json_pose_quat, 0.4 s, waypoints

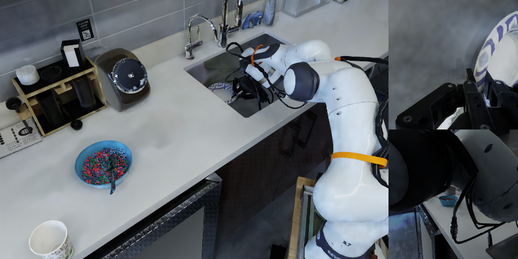R 422 -676 28, 51 -2 -86, 86 -6 51, 15. Camera 257 466 1022, 21 -65 -73, -95 -31 0
{"arm": {"position": [0.422, -0.676, 0.028], "rotation": [0.190, 0.702, 0.660, 0.188], "gripper": 0.015}}

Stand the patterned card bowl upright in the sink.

{"arm": {"position": [0.422, -0.679, 0.026], "rotation": [0.199, 0.710, 0.650, 0.183], "gripper": 0.032}}
